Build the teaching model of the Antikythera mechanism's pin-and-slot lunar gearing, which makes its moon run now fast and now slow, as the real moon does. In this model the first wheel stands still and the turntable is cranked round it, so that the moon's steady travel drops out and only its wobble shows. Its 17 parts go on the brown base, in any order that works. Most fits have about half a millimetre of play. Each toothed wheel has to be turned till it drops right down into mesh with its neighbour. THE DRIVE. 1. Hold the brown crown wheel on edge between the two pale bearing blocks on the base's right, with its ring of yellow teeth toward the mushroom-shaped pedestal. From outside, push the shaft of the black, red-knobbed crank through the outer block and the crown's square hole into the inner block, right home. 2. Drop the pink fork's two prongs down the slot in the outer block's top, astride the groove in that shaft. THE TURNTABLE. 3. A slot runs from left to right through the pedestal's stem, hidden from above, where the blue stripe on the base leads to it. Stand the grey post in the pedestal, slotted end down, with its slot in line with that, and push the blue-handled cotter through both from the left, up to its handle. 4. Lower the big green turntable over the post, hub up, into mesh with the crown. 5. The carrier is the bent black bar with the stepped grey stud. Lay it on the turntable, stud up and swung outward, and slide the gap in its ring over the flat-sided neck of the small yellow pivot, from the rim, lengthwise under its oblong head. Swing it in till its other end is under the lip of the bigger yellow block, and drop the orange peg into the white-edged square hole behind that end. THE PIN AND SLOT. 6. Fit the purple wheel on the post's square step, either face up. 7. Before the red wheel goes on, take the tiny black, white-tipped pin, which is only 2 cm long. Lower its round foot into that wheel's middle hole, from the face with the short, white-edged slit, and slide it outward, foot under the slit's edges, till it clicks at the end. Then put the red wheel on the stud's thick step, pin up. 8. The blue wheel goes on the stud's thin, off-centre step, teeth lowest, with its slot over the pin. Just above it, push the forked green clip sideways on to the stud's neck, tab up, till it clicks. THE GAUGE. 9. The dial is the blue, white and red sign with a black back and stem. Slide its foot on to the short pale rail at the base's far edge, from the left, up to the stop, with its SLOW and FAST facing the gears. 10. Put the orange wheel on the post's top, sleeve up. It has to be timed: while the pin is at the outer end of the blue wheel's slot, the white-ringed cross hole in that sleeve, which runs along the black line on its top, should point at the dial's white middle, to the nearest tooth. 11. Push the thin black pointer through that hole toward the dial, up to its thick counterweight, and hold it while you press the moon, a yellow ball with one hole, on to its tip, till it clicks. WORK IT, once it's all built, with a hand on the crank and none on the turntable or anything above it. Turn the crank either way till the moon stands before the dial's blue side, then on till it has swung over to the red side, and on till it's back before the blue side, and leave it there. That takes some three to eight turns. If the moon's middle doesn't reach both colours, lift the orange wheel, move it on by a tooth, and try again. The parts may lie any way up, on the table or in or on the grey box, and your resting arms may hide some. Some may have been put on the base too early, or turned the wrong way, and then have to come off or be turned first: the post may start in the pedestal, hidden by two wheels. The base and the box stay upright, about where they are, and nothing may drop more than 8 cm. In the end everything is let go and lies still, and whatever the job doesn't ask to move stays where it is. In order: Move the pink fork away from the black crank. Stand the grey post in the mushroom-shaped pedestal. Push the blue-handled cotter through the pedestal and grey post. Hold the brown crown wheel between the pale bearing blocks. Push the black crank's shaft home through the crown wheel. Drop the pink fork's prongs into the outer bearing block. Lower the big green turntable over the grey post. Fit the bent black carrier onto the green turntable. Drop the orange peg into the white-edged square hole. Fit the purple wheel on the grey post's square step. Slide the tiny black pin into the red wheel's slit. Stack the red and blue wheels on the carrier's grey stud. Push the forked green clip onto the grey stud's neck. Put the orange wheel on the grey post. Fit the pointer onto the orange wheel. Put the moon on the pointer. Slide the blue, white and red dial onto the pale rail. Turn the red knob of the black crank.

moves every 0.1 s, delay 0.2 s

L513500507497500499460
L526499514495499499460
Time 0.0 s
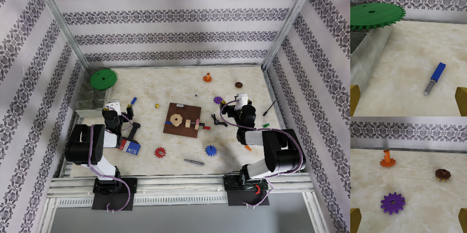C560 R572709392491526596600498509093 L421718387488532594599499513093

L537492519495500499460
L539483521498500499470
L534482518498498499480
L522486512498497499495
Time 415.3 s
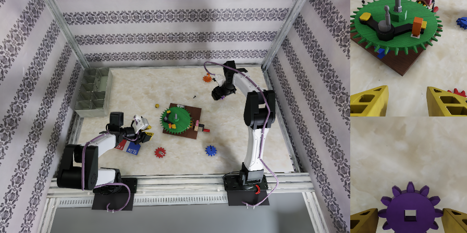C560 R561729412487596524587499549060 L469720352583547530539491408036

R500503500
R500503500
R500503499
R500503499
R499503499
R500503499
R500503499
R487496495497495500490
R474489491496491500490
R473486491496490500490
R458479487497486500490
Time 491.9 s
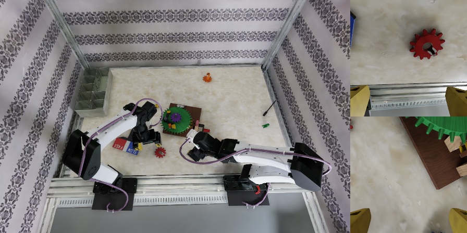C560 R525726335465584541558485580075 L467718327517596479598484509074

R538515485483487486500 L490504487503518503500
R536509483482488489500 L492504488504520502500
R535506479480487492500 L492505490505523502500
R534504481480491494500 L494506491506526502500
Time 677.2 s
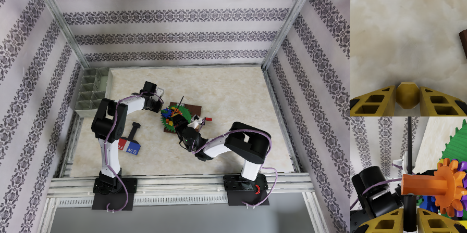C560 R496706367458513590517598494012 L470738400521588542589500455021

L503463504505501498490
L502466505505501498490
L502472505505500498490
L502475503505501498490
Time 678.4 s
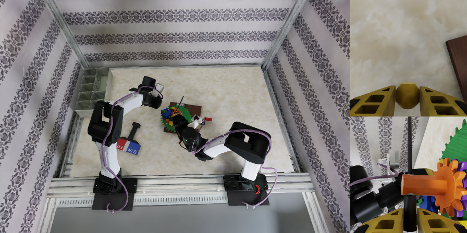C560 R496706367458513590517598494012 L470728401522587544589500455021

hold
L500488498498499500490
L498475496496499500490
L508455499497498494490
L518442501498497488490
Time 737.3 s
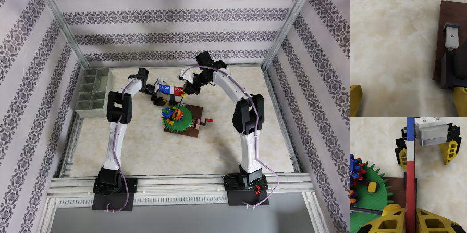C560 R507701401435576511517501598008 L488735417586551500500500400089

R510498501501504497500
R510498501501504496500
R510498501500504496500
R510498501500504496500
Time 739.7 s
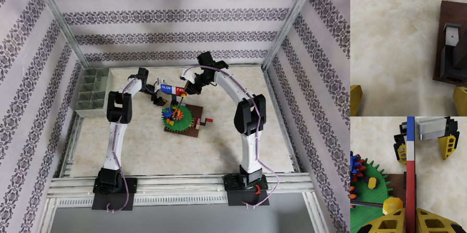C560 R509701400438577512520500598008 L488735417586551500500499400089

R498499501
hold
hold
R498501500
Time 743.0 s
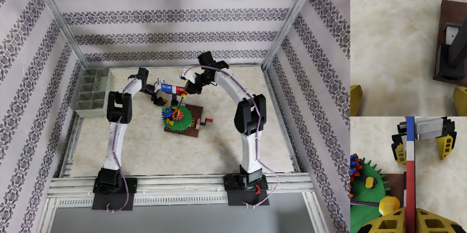C560 R509701401437577513520499598008 L488735417586551500500499400089

R503501497
R504501496
R504501496
R505500496
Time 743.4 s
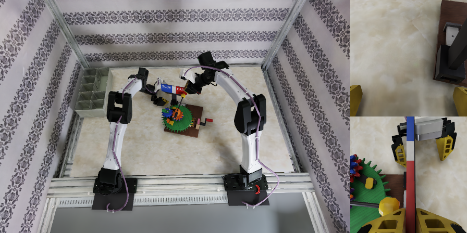C560 R509701401437576513520499598008 L488735417586551500500499400089

R505501496
R505501496
R504500496
R504500496
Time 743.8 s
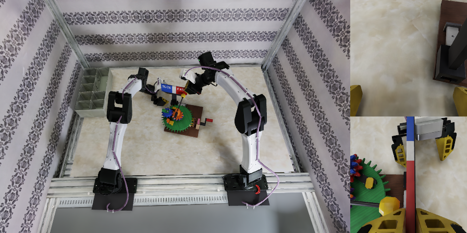C560 R509701401436576513520499598008 L488735417586551500500499400089

R504500496
R504500496
R504500496
R504500496
R504500497
R503500498
R503500498
R503500498
R503500498
R503500498
R502500499
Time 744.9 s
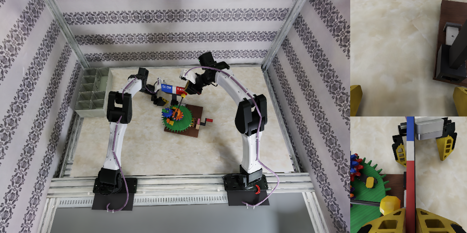C560 R509701401436576513519499598008 L488735417586551500500499400089

hold
hold
hold
hold
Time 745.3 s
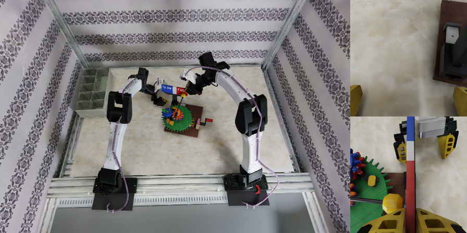C560 R510701400437576513519500598008 L488735417586551500500499400089

R501500501500501499514 L501500500
R501500501500501499509 L503501500
R500499502501500500505 L505501500
R497496505503500502500 L507501500
R496495505503500503500 L507501500
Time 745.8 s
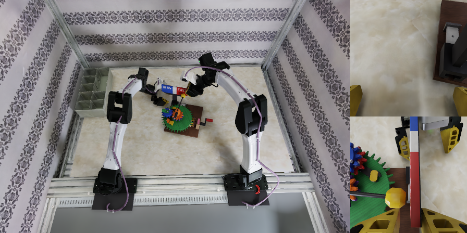C560 R511702399440579511520502598017 L488735416586551500500499400089

R496495505503500503500 L507501501
R496494506503500503500 L505501502
R496494505503500503500 L503501502
R496495504502500502500 L502501503
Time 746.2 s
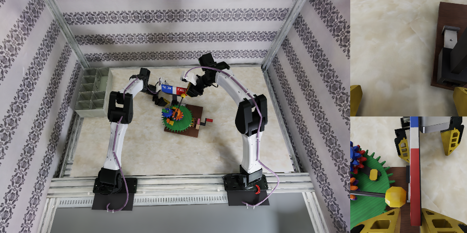C560 R511702399439579512520501598017 L490735416586551499499499400089

R497495502 L501501503
R498496501 L501499503
R498496500 L501499503
R498496500 L501500502
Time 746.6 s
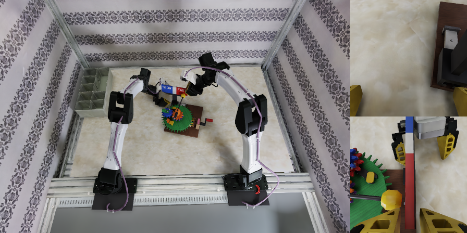C560 R511702400439578513521500598017 L490735416586551499500499400089

R498497500 L501499502
R498497500
R498497500
R498497500
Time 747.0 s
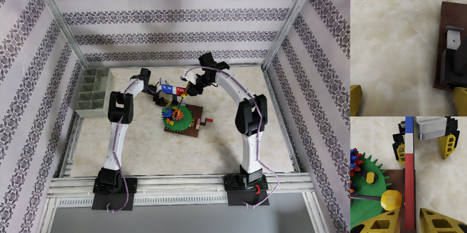C560 R510702400439578513521500598017 L490735416586551500500499400089

R499497500
R499497500
R499497501
R499498501
hold
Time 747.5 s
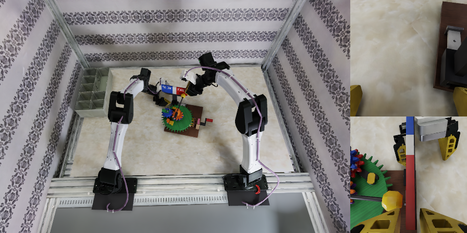C560 R510702400438578513521500598017 L490735416586551500500499400089

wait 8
L501499500
L502499500
L503499499
L503499499
L504499499
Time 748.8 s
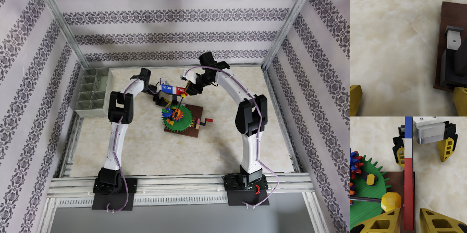C560 R510701400438577513521499598017 L491735416586551499500499400089

L504499499
L504499499
L505499498
L505499498
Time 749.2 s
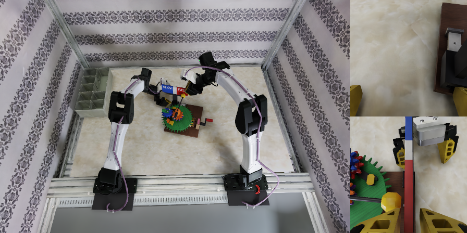C560 R510701400438577513521499598017 L492735416586551500500499400089

L506500497
L506499497
L506498497
L506497498
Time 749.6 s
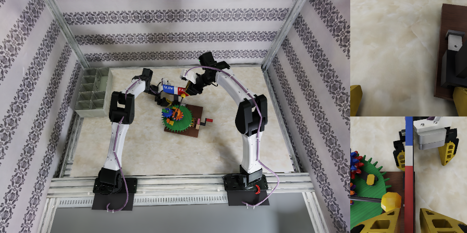C560 R510701400438577513521499598017 L493736416586551499500499400089

L506497498
L505497498
L504497498
L502497498
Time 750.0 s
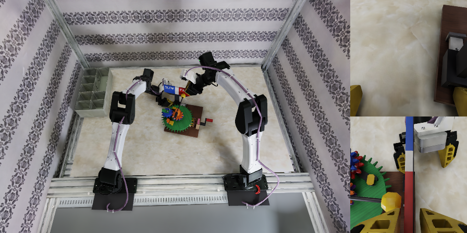C560 R510701400438577513521499598017 L495736416586551499500498400089

L502497498
L501497498
L501497498
L501497498
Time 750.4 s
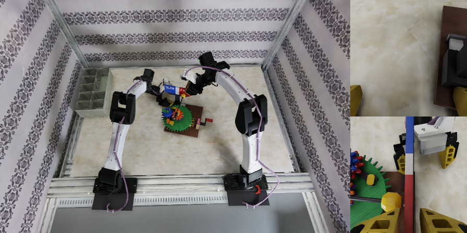C560 R510701400438577513521499598017 L495736416586551500500499400089

L501497499
L500497500
L499497500
L499497501
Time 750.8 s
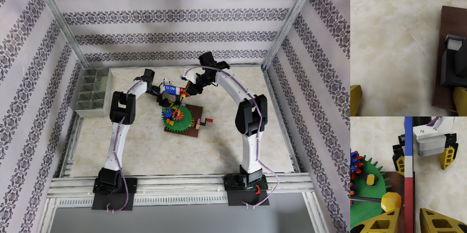C560 R510701400438577513521499598017 L495736415586551499500499400089

L499498501
L499498501
L499498501
L499498500
L499498501
R505492497 L499498501
R510484495 L500497501
R514476494500499500517 L500497501
R518466496503498501517 L500497501
R528467492504497503510 L500497501
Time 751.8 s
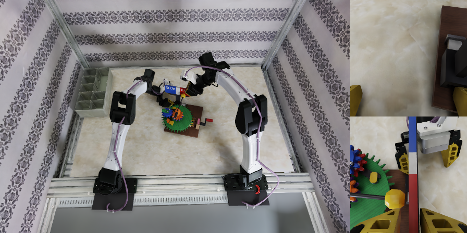C560 R512700399439579511521502598029 L495736415586552500500499400089

R536472485504496505500 L501497501
R531478484504496505500 L501497501
R532489480503496505500 L501497501
R531499479503496505500 L502497501
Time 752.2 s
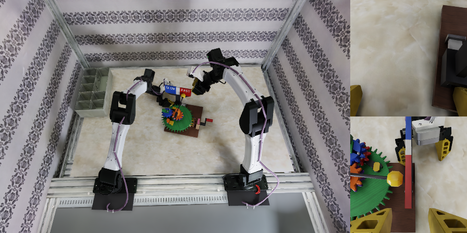C560 R523693397437576513520500598034 L495736415586552500500499400089

R534505477503496506500 L502497501
R533510481506497506500 L502497501
R528513484508497507500 L502497501
R523517484509497506500 L503497500
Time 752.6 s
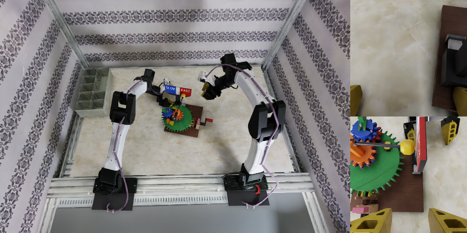C560 R533697390435575510520504598034 L495736415586552500500499400089

R514510491509497506500 L503497500
R512511491509498505500 L502497500
R511514489509498505500 L502498500
R514521482508498505500 L502498500
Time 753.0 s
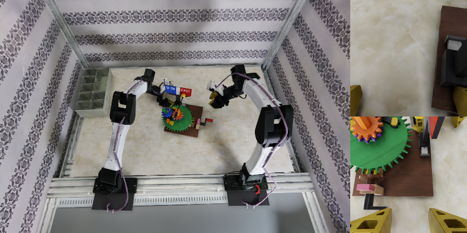C560 R540705385432573511519503598034 L496736415586552500500499400089

R512515488508499505500 L502498500
R510512489508499505500 L503498500
R507510489508499504500 L503498500
R506510486507499504500 L503499500
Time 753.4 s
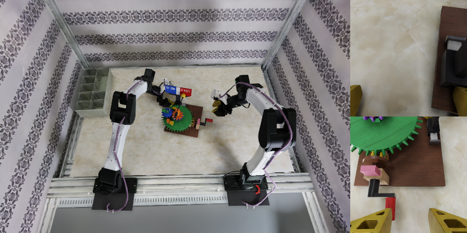C560 R545714378430571512520503598034 L496736415586552500500499400089

R506509488506499504500 L503499500
R505505492506499504500 L503499500
R504503494505499503500 L503498500
R502502494505499503500 L503499500
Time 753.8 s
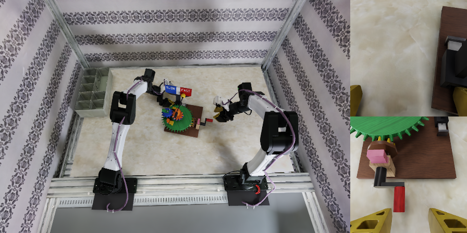C560 R547718373429570513520503598034 L496736415585552500501498400089

R502501493504500503500 L503499500
R502501493504500503500 L503498500
R502501494503500502500 L502499500
R502501494503500502500 L498499502
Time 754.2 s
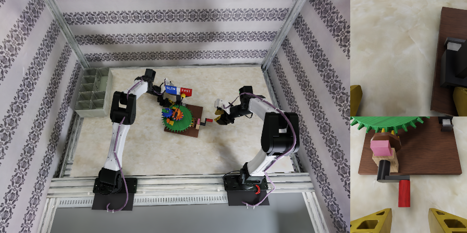C560 R548721371429569513520502598034 L497735415585552499500498400089

R502501494503500502500 L497500502
R501499495503500502500 L496501502
R501497498503500502500 L496501501
R500496500503499502500 L496501501
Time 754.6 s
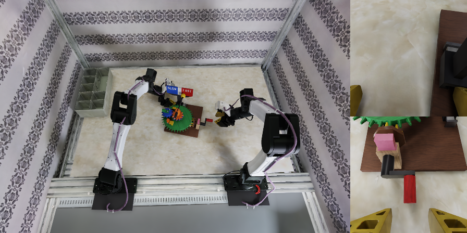C560 R549722369429569513521503598034 L498735415586552499500499400089

R500496499503499502500 L496501501
R500496499503499502500 L496501501
R500496500503500502500 L497501501
R500497499502500502500 L498501500
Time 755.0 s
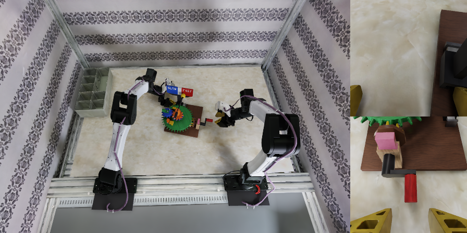C560 R549722369429569514520502598034 L498735415586552499500499400089

R500498499
hold
hold
hold
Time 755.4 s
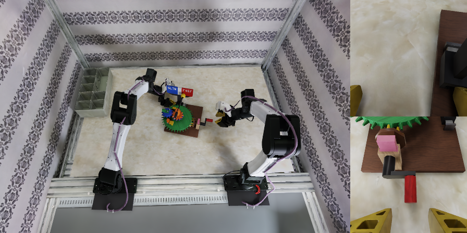C560 R549721369427567515520500598034 L498735415586552499500499400089

L499502500
L499502500
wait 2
L499502500
L500502499
L502502499
L504503499
L505503498
L506503497
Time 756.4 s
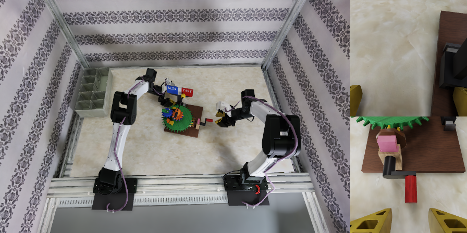C560 R549721369427567515520500598034 L498734415586551500499500400089

L508504496
L508504495
L507504495
L508505494
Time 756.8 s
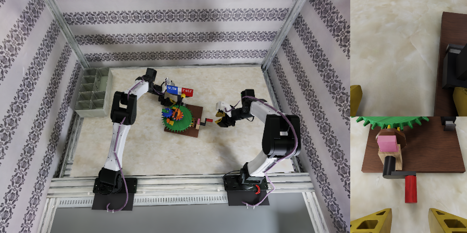C560 R549721369427567515520500598034 L498734416586551501500501400089

L508504494
L508504494
L508504493
L508504494
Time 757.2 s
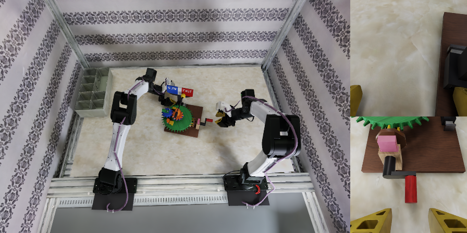C560 R549721369427567515520500598034 L498734416586551501501501400089

L508504493
L508504493
L507503494
L506502496
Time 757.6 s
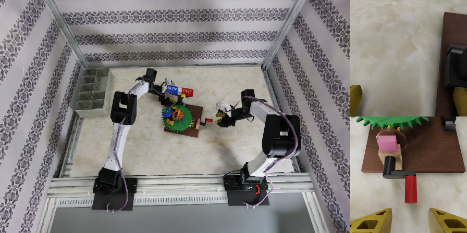C560 R549721369427567515520500598034 L499735415586551500501500400089

L502501499
hold
L497501501
L497501501
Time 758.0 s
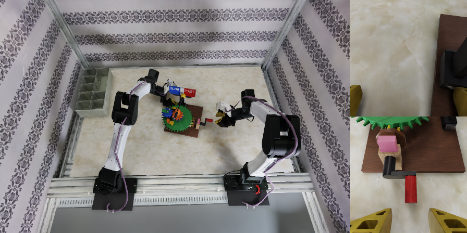C560 R549721369427567515520500598034 L501735414586551499499499400089

L497501501
L498501501
L498501501
hold
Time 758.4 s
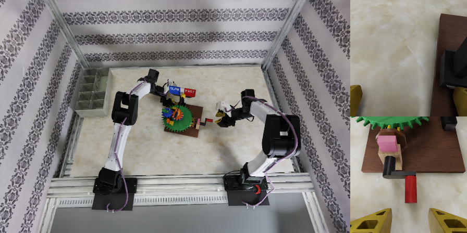C560 R549721369427567515520500598034 L501735414586551499500499400089

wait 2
L488500502499501500500
L477500504
L470498507
L463497510
R493505503 L462494507497502498500
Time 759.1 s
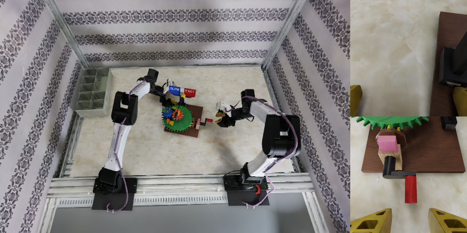C560 R549721369427567515520500598034 L498734415585552500500500400089

R487511506500501500500 L465495499494503497500
R484514506 L473491488492504496500
R483516505 L479491480490505495500
R485517505 L483487476489505495500
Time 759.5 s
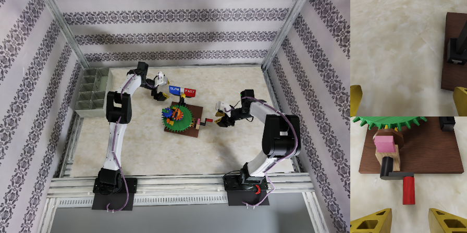C560 R546722370427566516521499598034 L485724420586552503500506400089

R489517505 L484473478492504494500
R491518504497501498500 L483462479495503493500
R492518503497500497500 L481454479497503492500
R494516501497500497500 L486459484498502492500
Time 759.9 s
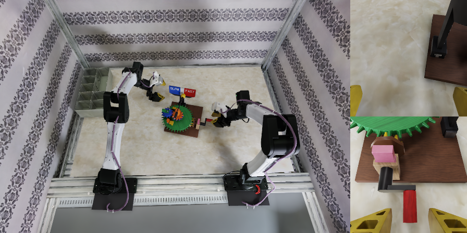C560 R543724371426565517521498598034 L481720414586550498497500400089

R494516500497500498500 L484462481499502491500
R494517499496500498500 L482465478499503489500
R494518499496500498500 L478466474499503488500
R494516499496500498500 L476479472498501488500
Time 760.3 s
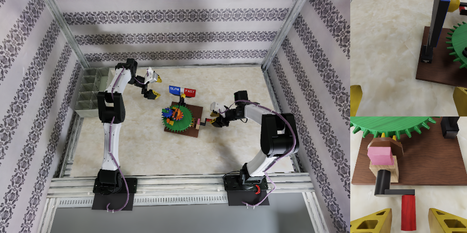C560 R542725371426565517521497598034 L477709411589547498496504400089

R496515499496500497500 L477492472496500489500
R497513500497500497500 L482501475495499490500
R498513500497500497500 L486503481497499490500
R498513500497500498500 L490501486497499491500
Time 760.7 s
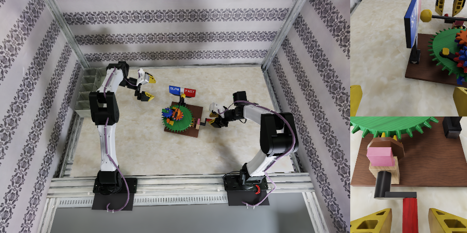C560 R541726371426565517520498598034 L469706403592540498496503400089

R498513499496500498500 L492498491499499492500
R498511499497500498500 L493496493500499493500
R499506500 L494496492499499494500
R499502501 L494497492498498494500
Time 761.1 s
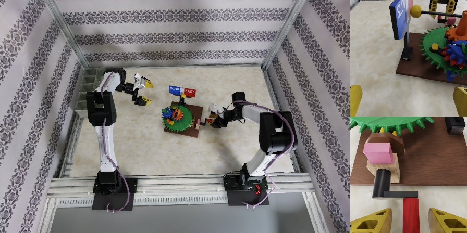C560 R541728371427567515520500598034 L467708400593537498497502400089

L493498493498498494500
L493499493498498494500
L494498496499498494500
L496496498499498495500
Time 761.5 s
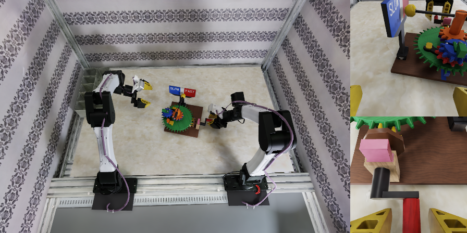C560 R541729371428567515521500598034 L466709397593536498497500400089

L497495500500499495500
L498494501500499495500
L498494501499499495500
L498494501499498495500
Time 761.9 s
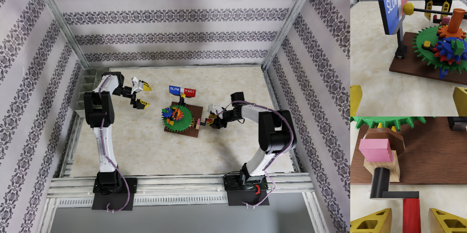C560 R541729371428567515521500598034 L465709396594535498497501400089

L498495500498499496500
L498497500498499497500
hold
hold
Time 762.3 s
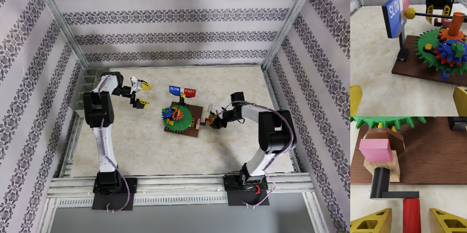C560 R541729371428567515521500598034 L464708397595532499499502400089

hold
L500502500
L500502500
L500503501
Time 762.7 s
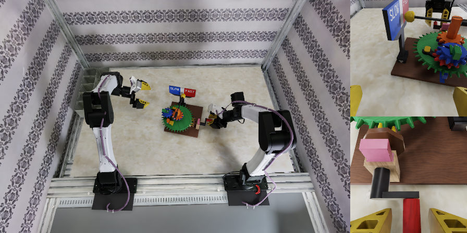C560 R541729371428567515521500598034 L465707396595531499499501400089

L500503501
L500503501
L500504500
L500504500
